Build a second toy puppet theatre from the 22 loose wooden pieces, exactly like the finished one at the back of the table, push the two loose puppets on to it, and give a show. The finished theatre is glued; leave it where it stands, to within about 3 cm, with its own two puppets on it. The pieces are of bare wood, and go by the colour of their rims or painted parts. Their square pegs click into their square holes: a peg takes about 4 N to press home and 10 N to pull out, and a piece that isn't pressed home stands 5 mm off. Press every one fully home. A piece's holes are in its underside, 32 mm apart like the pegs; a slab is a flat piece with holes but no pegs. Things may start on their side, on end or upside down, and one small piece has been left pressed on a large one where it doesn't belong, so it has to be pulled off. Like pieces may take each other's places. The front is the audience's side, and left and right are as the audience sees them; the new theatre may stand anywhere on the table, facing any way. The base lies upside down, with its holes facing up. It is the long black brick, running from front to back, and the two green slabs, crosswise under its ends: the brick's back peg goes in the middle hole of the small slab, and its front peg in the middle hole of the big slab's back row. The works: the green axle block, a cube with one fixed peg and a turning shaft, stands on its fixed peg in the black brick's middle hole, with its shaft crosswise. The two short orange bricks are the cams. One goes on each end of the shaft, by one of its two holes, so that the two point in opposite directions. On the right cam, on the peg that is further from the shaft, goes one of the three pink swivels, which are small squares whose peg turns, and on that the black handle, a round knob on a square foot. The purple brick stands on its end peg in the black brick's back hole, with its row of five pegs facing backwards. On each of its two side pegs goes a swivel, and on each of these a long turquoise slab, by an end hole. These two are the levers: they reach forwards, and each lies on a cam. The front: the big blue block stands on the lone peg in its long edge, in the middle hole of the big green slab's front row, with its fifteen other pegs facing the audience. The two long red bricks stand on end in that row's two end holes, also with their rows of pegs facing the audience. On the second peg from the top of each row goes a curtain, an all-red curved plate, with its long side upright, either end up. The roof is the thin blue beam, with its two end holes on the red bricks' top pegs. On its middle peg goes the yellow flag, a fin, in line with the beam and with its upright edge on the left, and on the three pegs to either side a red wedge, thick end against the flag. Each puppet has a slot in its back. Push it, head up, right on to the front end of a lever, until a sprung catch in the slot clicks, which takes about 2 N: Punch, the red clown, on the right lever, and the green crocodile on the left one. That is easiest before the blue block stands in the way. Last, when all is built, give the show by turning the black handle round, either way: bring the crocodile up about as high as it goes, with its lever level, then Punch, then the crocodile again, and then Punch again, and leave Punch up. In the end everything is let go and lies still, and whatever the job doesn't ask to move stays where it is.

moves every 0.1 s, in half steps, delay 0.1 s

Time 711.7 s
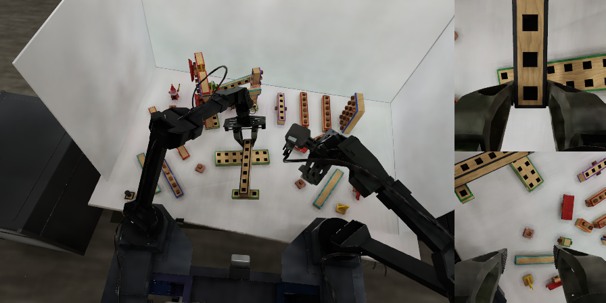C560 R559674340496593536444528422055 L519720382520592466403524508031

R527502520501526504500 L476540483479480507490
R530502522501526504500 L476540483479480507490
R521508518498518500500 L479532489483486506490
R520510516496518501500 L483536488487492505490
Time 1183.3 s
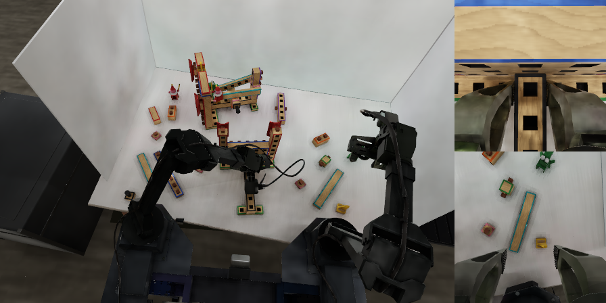C560 R603684345508598516407502536055 L521742377498587549600500504031

L481498517500500500490
L478498520
L476498522
L475496524
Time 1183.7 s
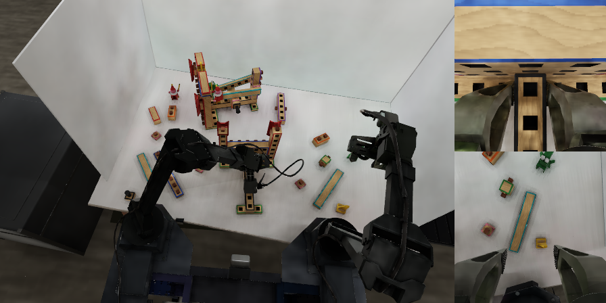C560 R603684345508598516407502536055 L521742378499587549600500502031

L476494522
L477496518
L477496518
L479496517500500500490
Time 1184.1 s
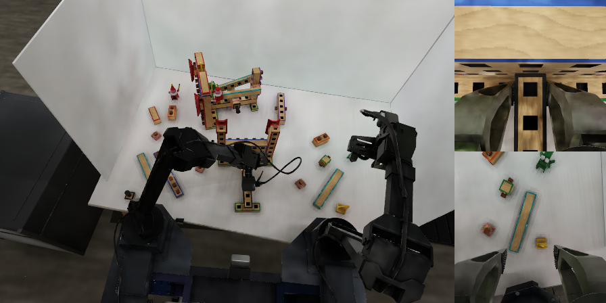C560 R603684345508598516407502536055 L519742380499587549600500502031

L479494517
L480492519
L479494517
L479494517
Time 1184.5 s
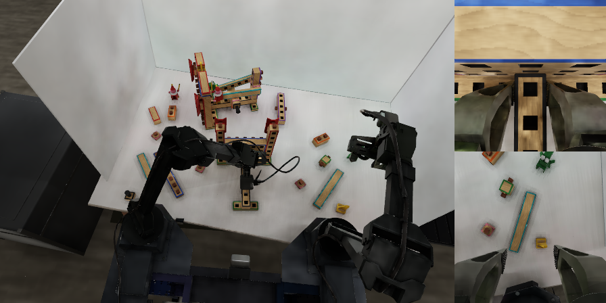C560 R603684345508598516407502536055 L518742381499587549600500501031

L483494514
L481494515
L481494517
L481496515
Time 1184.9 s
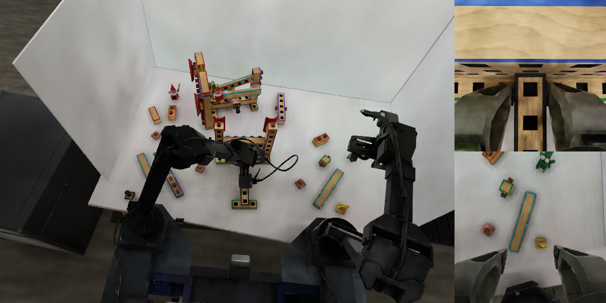C560 R603684345508598516407502536055 L517742382499587549600500501031

L483494514500500500490
L488494509
L489494507
L489494507
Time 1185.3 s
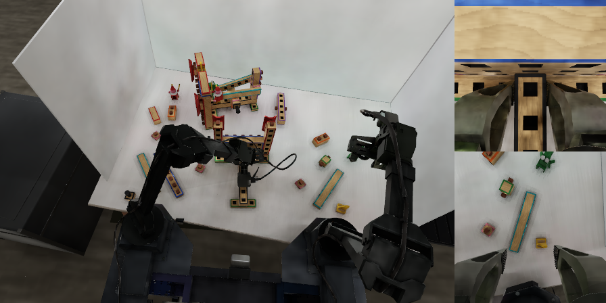C560 R603684345508598516407502536055 L516742383500587549600500501031

L491494506
L491494506
L489494507
L491494506
L493494506
L491494506
L489494507
L489496505
L489494507
L489494507
L489494507
L491494506
L489496505
L491494506
L489496507
L489494507
L489496505
L491494506
L489496507
L491494506
L493494506
L491494506
L491496504
L493496504
L491496506
R498504511499502504506 L491496506500500500524
R497508521497506507506 L493494506500500500524
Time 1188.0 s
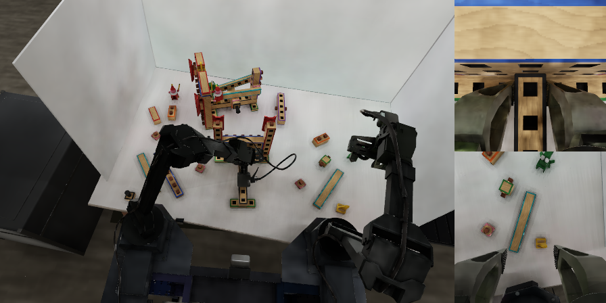C560 R603684345508598516407502536056 L516742383500587549600500500033

R499510533496508507500 L493494504500500500520
R499504531497506507500 L500494498
R499506531497504505500 L503494497
R498508533497506505500 L503494497
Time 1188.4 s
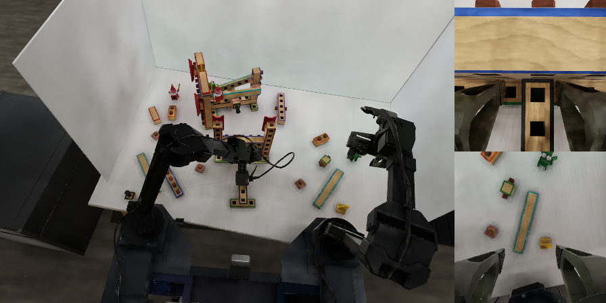C560 R603687348504599512409499540060 L514742385499587549600501501054

R498510535495506505500 L505494497
R498510535496506507500 L505494495
R496512536496506507500 L505494497
R498512535495506505500 L505494497
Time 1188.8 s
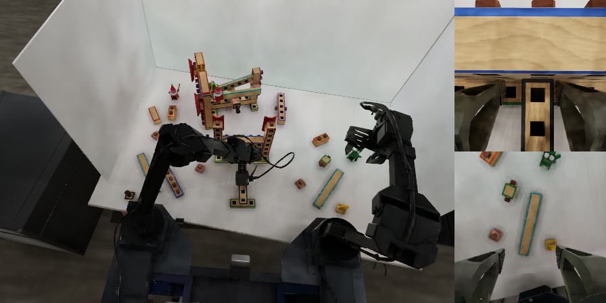C560 R603690353500600508411497545060 L514742385499587549600501501054

R496506528 L505494497
R496506526499504502500 L504488493
R496510528499506504500 L506484488
R497514531497506505500 L509480486
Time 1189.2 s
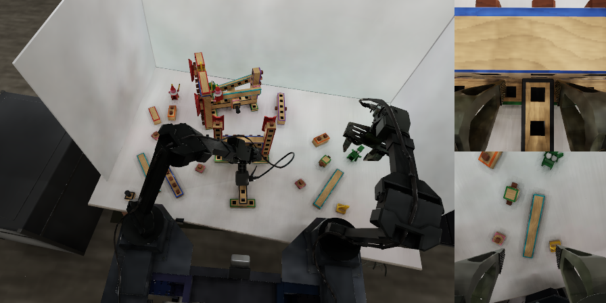C560 R603692357498600505413496548060 L514741384499587549600501501054

R497518531495506505500 L508482482
R495518532495506505500 L510478483
R495516532497506505500 L512482481
R497516531497506505500 L511482479
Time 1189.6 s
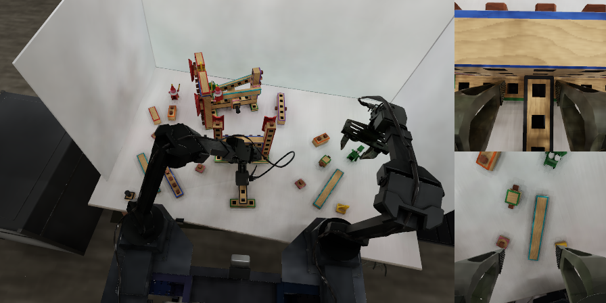C560 R603696361494600501415495553060 L514739383498587549600501502054

R497506523 L512486483
R497508523499504502500 L509480484
R496512526499506502500 L501476487502502500500
R494518526497506503500 L503470485502500500500
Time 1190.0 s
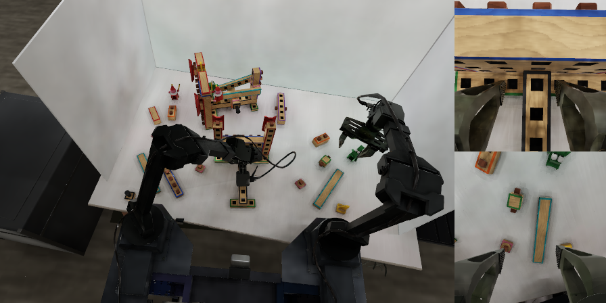C560 R603700364491600498418494557060 L514737382498587549600501502054

R494518528497506503500 L502472483502500501500
R494520526495504503500 L504472483500500502500
R494520526497506503500 L505472485500500502500
R492518529497506503500 L503470485502498501500
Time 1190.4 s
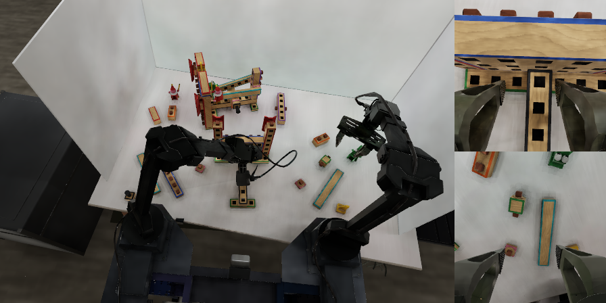C560 R603705368488599494421494561060 L513733381496587549600502505054

R495510522 L505476486
R497508521500504500500 L505474486502500500500
R495514522499504502500 L501472485500498500500
R493520522497504503500 L499464486500496502500
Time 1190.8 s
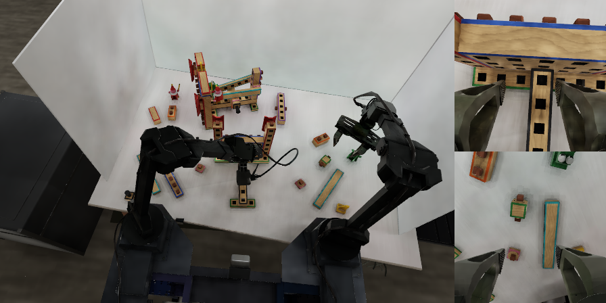C560 R603708371486599491423495564060 L512729380494586550600502507054

R493522522497506503500 L498464484500496502500
R493520522496508501500 L498464484500496502500
R493520524496506501500 L501462485502496500500
R491520525497504503500 L503462485502496501500
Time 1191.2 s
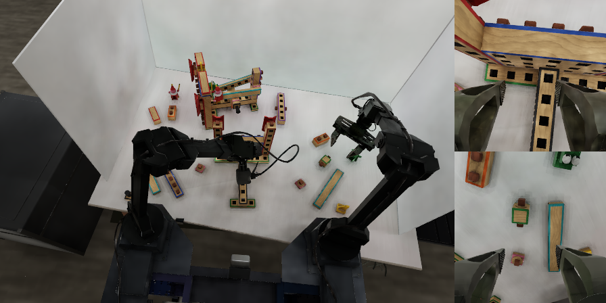C560 R602714373484598488427496568060 L509724379490586549599504512054

R494512518 L507470488
R494508518500502500500 L506470488500498500500
R491512516500504500500 L503466487500498500500
R491516516498504500500 L505462485500496498500
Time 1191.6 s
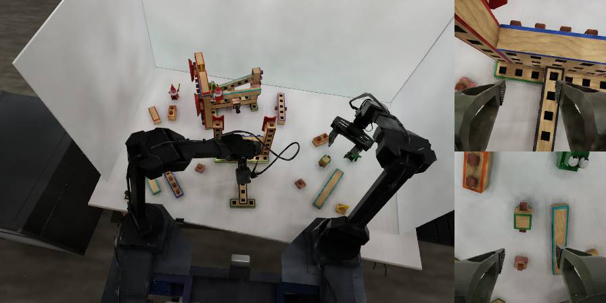C560 R602718375482597485429497570060 L507720377486586549598507516054

R492518518498504500500 L506460482500496498500
R494518518498504500500 L502460483500496500500
R491518516498504500500 L503458485502496500500
R491518516498504500500 L504462483500496500500
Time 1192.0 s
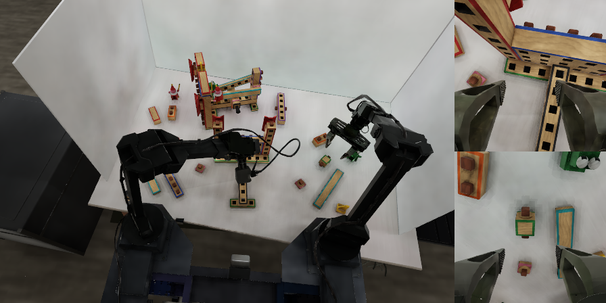C560 R601723377480597483431499573060 L505715375483587547597508521054

R491514516499504502500 L505466485
R491510512 L505468485500496498500
R492508510 L498468482498494499500
R491508506 L498468482498494499500
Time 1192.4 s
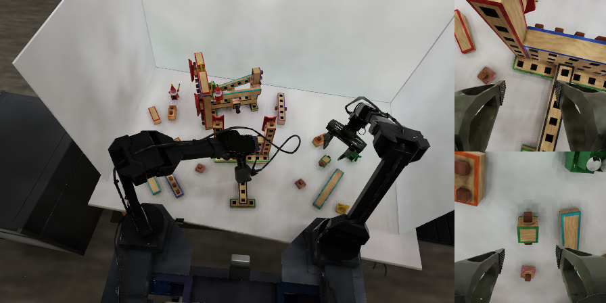C560 R600727378478596481433499575060 L503711373480587545596509525054

R492510500500498498500 L496468482497494497500
R489512498 L496468482497494497500
R488514494 L494468483497492497500
R488512494500500500500 L494468483498492499500
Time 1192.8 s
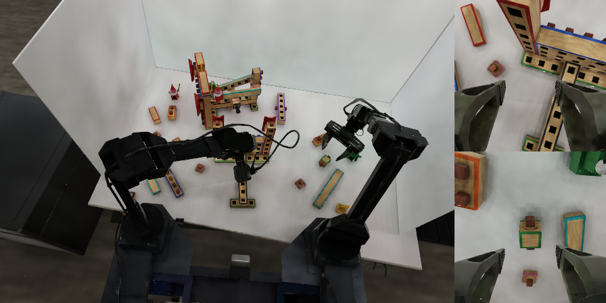C560 R600730378479596482434499575060 L500706370477588542595510531054

R491508496 L497474486
R493502497 L496476491499492496500
R493498497 L491476490497490495500
R495494497 L488478491497488495500
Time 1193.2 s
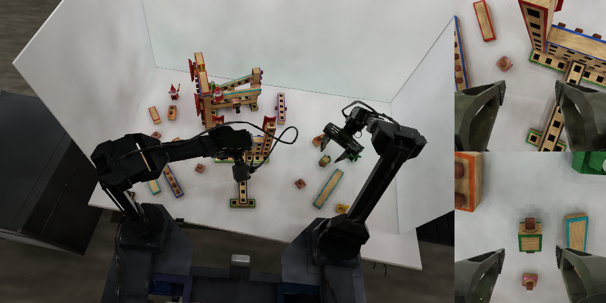C560 R599732378478596481434500575060 L497703368475589539593510536054

R494494499 L482476492499486496500
R493494497 L479478490497484497500
R494494499 L481480490497484497500
R494494499 L477484491497480495500
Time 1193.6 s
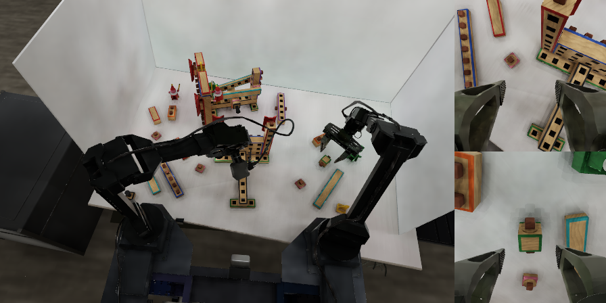C560 R599733378478596481434500575060 L493699367474590535590509544054

R492494500 L474488494499478494500
R492494500 L474490494498476492500
R496492499 L474492496499478494500
R494494501 L475494498499478494500
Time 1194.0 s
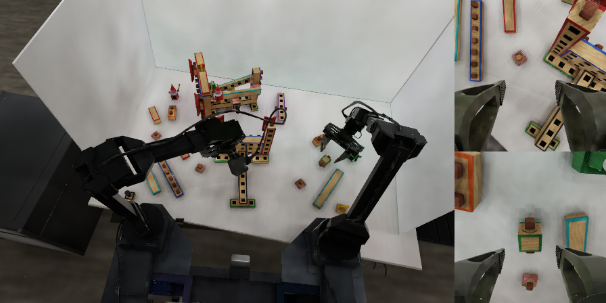C560 R599733378478596481434500575060 L489696366473591531583506555054

R496494499 L471494501498474492500
R494494499 L470496503500472492500
R496492501 L468496505500470492500
R494494499 L472498504502472491500
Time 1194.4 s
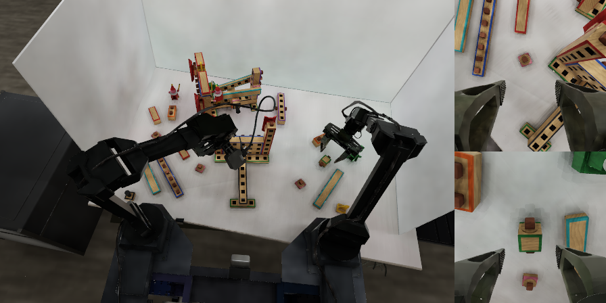C560 R599733378478596481434500575060 L483695367472592526573503568054

R492492500 L472498504502472491500
R494494499 L472498504502472491500
R494492499 L472498504502470491500
R494494499 L474500502500472492500
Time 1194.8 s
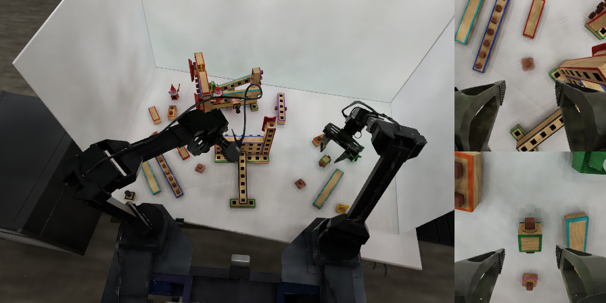C560 R599733378478596481434500575060 L478694369473593523560498580054

R494494499 L472500502500472492500
R494492499 L472500502502470491500
R496492499 L476500504502472491500
R496492499 L476500504502472491500
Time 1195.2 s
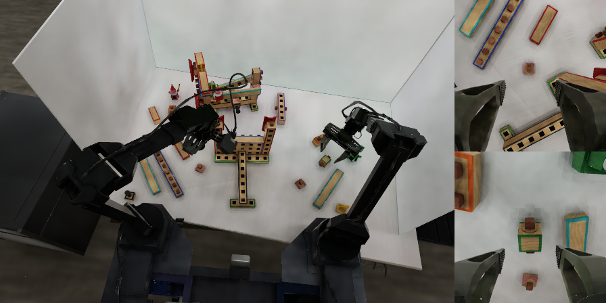C560 R599733378478596481434500575060 L473694370474595519544494590054

R494492499 L474500502504470491500
R494492499 L476498502503472493500
R494494499 L476498502504472491500
R494494501 L474500502502468491500
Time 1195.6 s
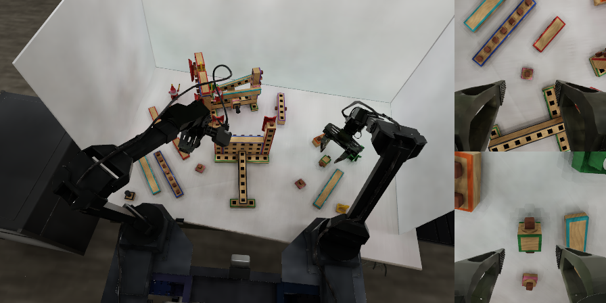C560 R599733378478596481434500575060 L467693371475595517526490596054

R496492501 L476500502502472491500
R496492499 L478500501502472491500
R496494499 L475500500504470491500
R496494499 L480502501503472493500
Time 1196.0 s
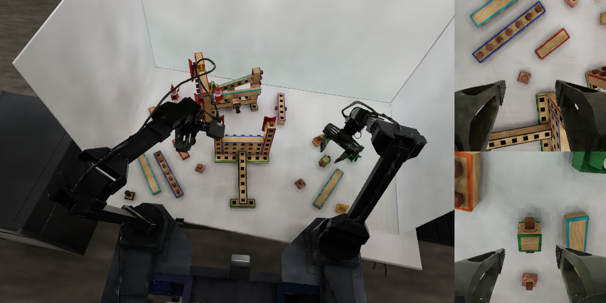C560 R599733378478596481434500575060 L462692371477596514508488599054

R494492501 L477502499503470493500
R494494501 L475500500502468491500
R496492501 L479500499503474493500
R496492501 L477500497503472493500
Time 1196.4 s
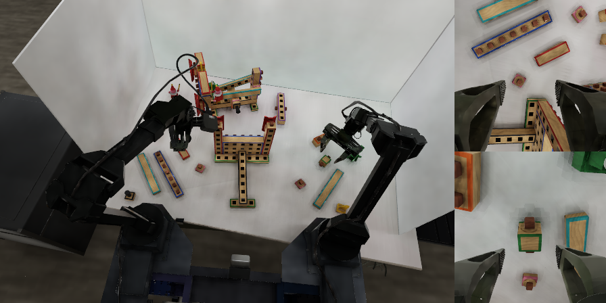C560 R599733378478596481434500575060 L457692371479597512488485598054

R498492500 L477500497504468491500
R496492501 L479502499503472493500
R497492503 L479502499503472493500
R496492501 L477502497504468491500
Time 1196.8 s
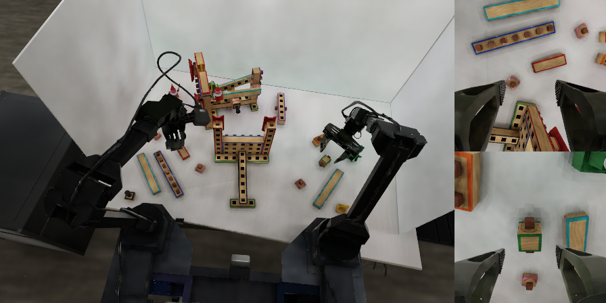C560 R599733378478596481434500575060 L453691371481598511470484594054

R496494501 L481502498503474493500
R496492501 L479500499504472493500
R499492502 L479502497504468493500
R499492502 L483502498503474493500
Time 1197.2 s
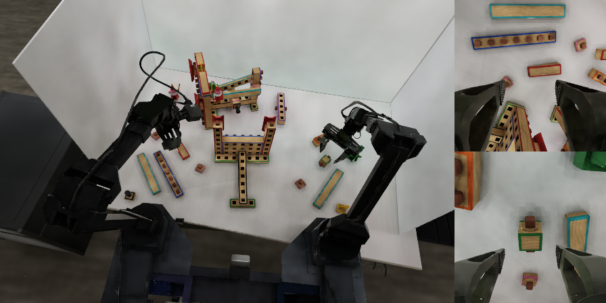C560 R599733377478596481434500575060 L448691370484598510453483586054

R499492502 L481502496503472493500
R500492502 L478502495504466491500
R499492504 L483504496503472493500
R500492502 L481502496503472493500
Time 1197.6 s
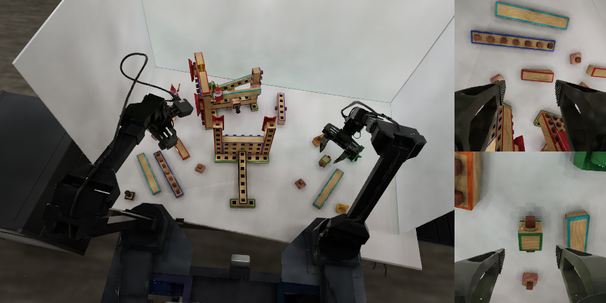C560 R599733377478596481434500575060 L444690370486599510436484575054

R498494500 L481500496504466491500
R499492504 L485502495503474493500
R499492502 L481502496503472493500
R498494500 L478502495504466493500
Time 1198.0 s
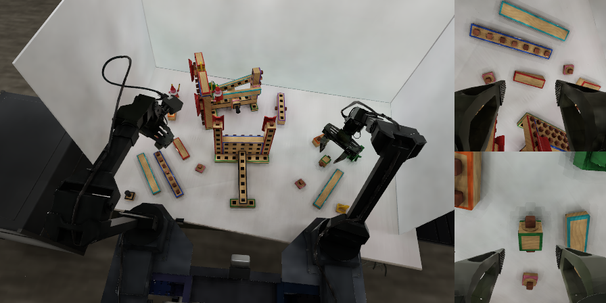C560 R599733377478596481434500575060 L440690369489599510423485562054

R500492502 L483502498503474495500
R499492502 L485502495504474493500
R499492502 L480504494504468491500
R499492502 L485502497503474493500
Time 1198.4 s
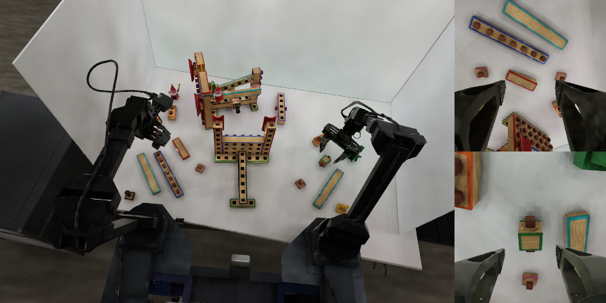C560 R599733377478596481434500575060 L436689367491599510412487547054

R500492502 L485502497503474493500
R499492502 L485504495503472493500
R499494502 L485502495503474493500
R500492502 L485502495503474495500
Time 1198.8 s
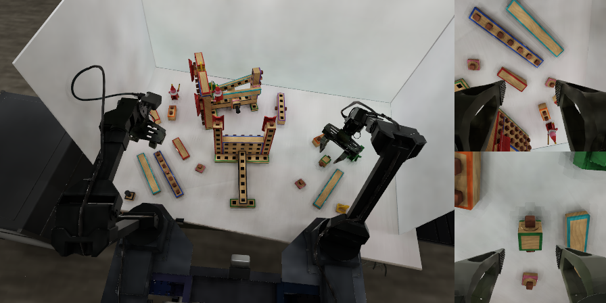C560 R599733377478596481434500575060 L432689366493599511405490530054

R499492504 L488504494503476495500
R499490504 L486506495503474493500
R500492502 L492504500503482495500
R499492504 L492502500501484496500
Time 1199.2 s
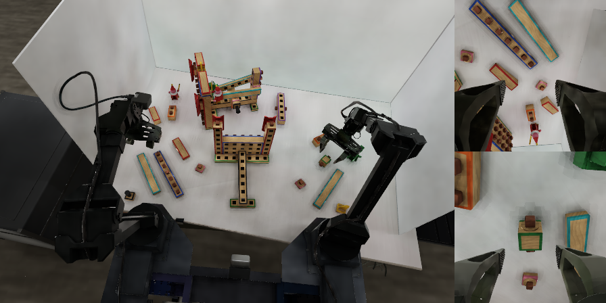C560 R599733377478596481434500575060 L429688365494599513401492515054

R499492504 L491504498501482496500
R499492502 L491504496501480496500
R500492502 L491504496501482496500
R500492502 L494504499501486496500
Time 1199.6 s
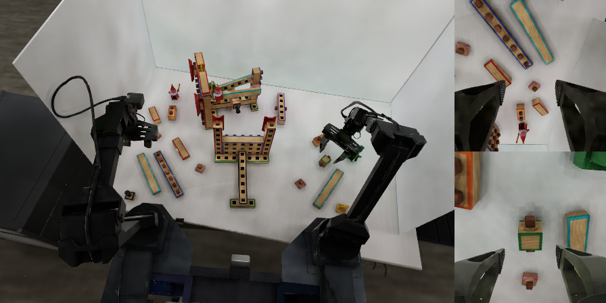C560 R599733377478596481434500575060 L427688364495599514400495503054

R499490504 L495506497501486496500
R499492502 L493504497501484496500
R501492504 L493504497501484496500
R500494502 L494504499501484496500
